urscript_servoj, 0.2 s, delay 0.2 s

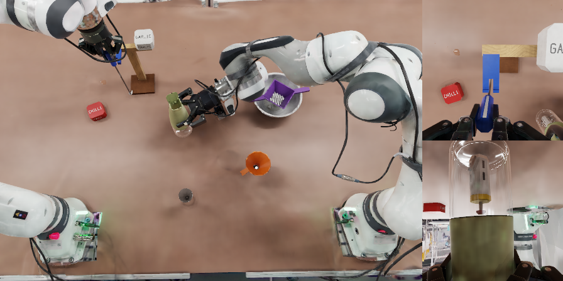R joints 28 45 22 -101 91 127 35, 333 140 136, -38 89 -23, -92 -40 0, 68. L joints -16 -4 -6 -125 0 122 -26, 487 339 280, 1 1 -100, 7 -100 -1, 18. Camera -82 9 1055, 33 0 -94, -1 -100 -1
servoj([0.4886, 0.7841, 0.3924, -1.7627, 1.5807, 2.2086, 0.6024]) # right
rq_move(50) # right
servoj([-0.2809, -0.0733, -0.1111, -2.1776, -0.0020, 2.1316, -0.4535]) # left
rq_move(202) # left

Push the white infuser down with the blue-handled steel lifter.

rq_move(170) # right
servoj([-0.2794, -0.0338, -0.1094, -2.1313, -0.0065, 2.1282, -0.4479]) # left
rq_move(254) # left
